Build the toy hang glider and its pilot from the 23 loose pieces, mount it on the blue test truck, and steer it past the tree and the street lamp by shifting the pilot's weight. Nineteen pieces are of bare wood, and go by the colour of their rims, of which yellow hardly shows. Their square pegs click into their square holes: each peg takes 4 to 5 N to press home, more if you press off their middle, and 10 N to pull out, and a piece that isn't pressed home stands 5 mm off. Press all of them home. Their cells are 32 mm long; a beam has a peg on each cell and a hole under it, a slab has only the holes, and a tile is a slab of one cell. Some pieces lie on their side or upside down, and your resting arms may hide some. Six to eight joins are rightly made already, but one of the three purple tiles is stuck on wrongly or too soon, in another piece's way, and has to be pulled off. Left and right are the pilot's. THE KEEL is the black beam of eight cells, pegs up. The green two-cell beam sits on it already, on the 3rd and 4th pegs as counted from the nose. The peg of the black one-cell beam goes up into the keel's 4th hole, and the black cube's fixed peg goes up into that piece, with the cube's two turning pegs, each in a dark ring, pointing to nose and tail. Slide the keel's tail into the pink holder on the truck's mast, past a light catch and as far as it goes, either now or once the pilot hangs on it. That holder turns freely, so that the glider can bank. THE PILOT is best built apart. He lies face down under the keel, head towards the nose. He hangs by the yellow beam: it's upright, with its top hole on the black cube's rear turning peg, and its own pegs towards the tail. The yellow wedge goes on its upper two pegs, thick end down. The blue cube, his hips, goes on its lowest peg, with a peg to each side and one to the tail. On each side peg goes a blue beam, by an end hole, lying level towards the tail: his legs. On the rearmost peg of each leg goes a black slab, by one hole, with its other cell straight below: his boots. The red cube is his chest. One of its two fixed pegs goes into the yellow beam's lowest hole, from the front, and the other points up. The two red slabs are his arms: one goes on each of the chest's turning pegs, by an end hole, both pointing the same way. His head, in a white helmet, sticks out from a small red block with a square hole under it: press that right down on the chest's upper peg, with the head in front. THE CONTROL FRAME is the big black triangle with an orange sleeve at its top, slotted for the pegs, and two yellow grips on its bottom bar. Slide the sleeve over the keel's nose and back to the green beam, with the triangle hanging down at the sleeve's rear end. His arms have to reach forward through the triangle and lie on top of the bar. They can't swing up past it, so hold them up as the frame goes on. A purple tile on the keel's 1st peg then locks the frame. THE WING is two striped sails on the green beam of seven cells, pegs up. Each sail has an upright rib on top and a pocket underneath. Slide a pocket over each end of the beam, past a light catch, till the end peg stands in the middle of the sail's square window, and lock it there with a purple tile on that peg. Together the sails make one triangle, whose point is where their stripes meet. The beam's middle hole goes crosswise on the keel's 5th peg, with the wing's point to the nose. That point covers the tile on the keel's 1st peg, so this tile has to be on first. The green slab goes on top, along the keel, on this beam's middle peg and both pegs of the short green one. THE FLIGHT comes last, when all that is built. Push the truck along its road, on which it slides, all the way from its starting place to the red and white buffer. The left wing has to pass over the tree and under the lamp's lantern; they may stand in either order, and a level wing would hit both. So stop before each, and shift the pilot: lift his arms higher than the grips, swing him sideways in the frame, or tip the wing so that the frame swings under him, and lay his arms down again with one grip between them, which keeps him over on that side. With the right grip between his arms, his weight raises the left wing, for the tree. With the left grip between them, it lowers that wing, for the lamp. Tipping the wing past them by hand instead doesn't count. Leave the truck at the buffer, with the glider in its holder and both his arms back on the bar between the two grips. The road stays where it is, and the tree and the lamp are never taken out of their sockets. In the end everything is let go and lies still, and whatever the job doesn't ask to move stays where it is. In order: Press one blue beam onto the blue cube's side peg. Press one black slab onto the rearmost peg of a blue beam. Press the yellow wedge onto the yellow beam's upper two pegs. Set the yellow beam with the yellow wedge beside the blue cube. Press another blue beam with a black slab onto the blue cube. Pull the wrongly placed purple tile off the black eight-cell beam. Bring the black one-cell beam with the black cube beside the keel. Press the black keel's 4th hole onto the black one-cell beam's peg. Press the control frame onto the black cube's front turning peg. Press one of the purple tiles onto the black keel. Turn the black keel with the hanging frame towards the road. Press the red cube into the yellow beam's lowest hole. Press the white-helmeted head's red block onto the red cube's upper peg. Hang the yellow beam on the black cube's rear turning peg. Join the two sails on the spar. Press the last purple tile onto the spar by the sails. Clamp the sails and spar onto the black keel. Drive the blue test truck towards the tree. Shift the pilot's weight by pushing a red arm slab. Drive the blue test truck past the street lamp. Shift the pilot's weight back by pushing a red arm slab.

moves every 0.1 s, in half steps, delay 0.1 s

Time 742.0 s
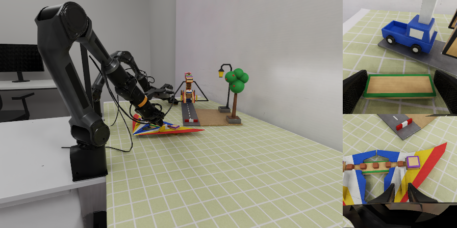C517 R485569438542574552579499438024 L503578586579547539544499410099

L498510502
L498506502
L498504502
L498504502
L498504502
L498504502
L498504502
L498504500
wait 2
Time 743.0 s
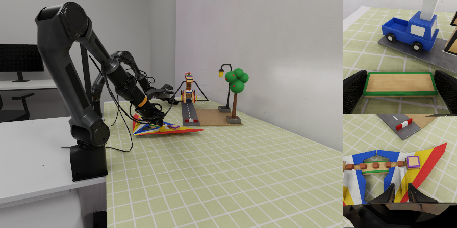C517 R485569438542574552579499438024 L503579586579548539545499411099

hold
L500502500500500500460
L500502500500500500460
L500502500500500500460
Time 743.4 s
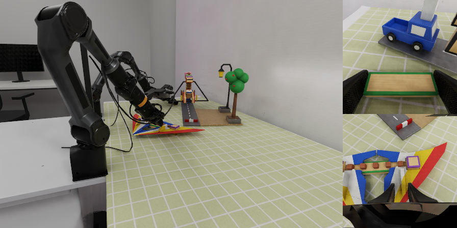C517 R485569438542574552579499438024 L503579586579548539545498411095

L500502500500500500460
L500502500500500500460
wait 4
L496474500
L490446499
L461442474496498504490
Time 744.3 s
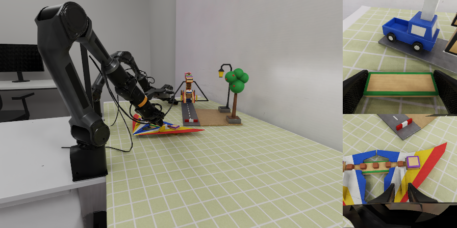C517 R485569438542574552579499438024 L503579586578549539545498411095

L437444449496498508490
L419464410493502512490
L416480384493508512490
L429486358495516510490
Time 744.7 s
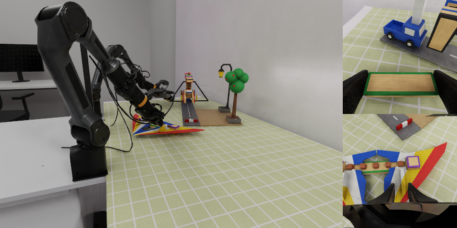C517 R485569438542574552579499438024 L493571577576553537546497411095

L440486349498522508490
L452482345500528506490
L458482344502532504490
L464482340502536502490
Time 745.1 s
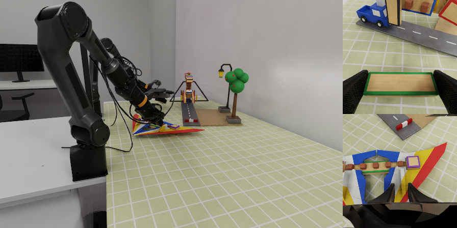C517 R485569438542574552579499438024 L484569552577558526534497406095

L468484338502540500490
L474486338502544498490
L478486339502546498490
L482484339502548496490
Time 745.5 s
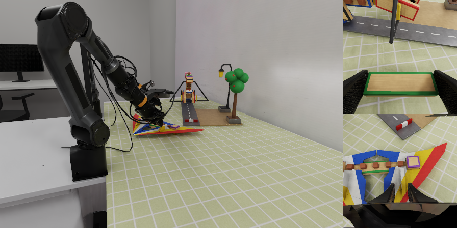C517 R485569438542574552579499438024 L480567525581558507511497401095

L486482337502550494490
L488484337500550494490
L490484337500550494490
L494480337498550494490
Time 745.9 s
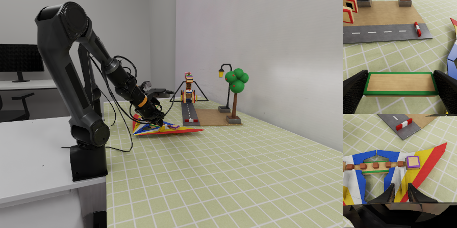C517 R485569438542574552579499438024 L478566497581557484482498402095

L502476338498548492490
L508480340498544492490
L508482344498542492490
L509492364496534492490
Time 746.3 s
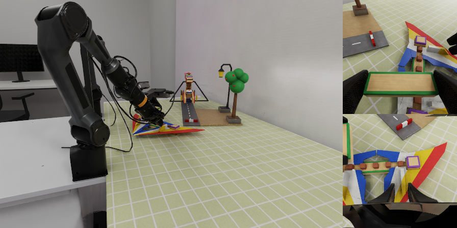C517 R485569438542574552579499438024 L479563470575554462456497410095

L510500380496530492490
L508522422498518494490
L506536454498510494490
L505526480498504494490
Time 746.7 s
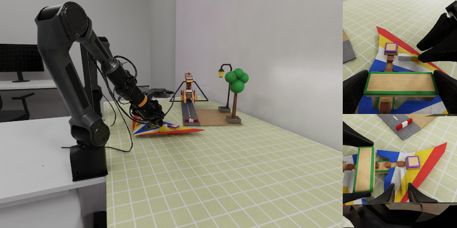C517 R485569438542574552579499438024 L479567453569553451444498417095

L505506490496502494490
L502492494496502494490
L500490496
L498492496
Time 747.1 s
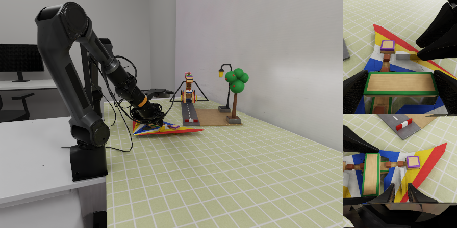C517 R485569438542574552579499438024 L480570452570551450443498418095

L498494498
L498494498
L498494498
L498494498
L498494498
L498494498
L498494498
L498496500
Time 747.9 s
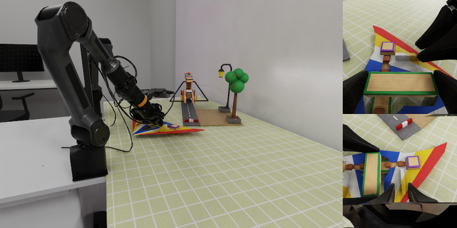C517 R485569438542574552579499438024 L480569451570550450443498418095

hold
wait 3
L496504500
L496510500500500498490
L496510500
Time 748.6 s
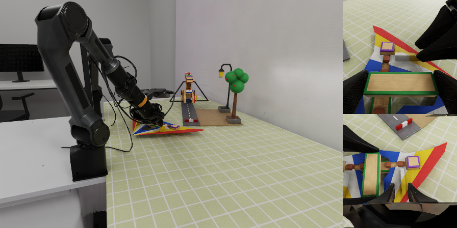C517 R485569438542574552579499438024 L480569451570550449443498418095

L496512500500500498490
L496514500
L498512500
L500508500
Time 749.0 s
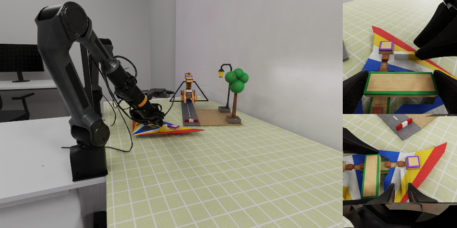C517 R485569438542574552579499438024 L479570451571549449442499419095

L500506502
L500506502
L500506502
L500506502
L500506502
L500506502
L500506502
hold
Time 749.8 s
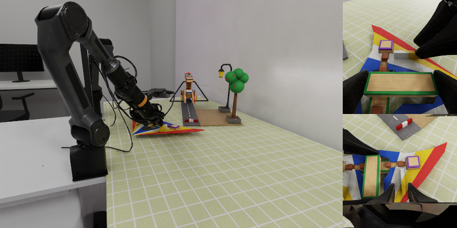C517 R485569438542574552579499438024 L479571451571549449442499418095

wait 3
L500502500
L500506500
L500508500
L500508500
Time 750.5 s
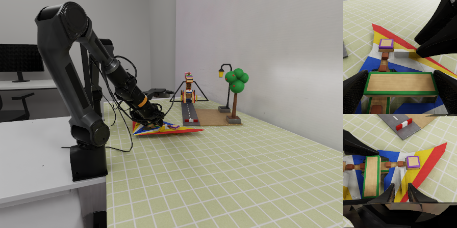C517 R485569438542574552579499438024 L479572451571549449442499418095

L500508500
L500508500
L500508500
L498506500
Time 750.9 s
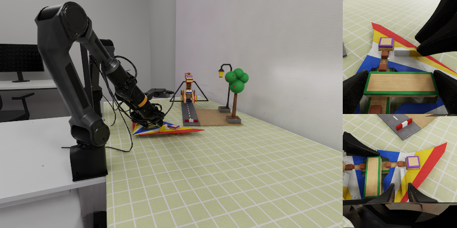C517 R485569438542574552579499438024 L480573451571549449442499418095

hold
hold
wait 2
L488532507505498510490
L477562517511498521490
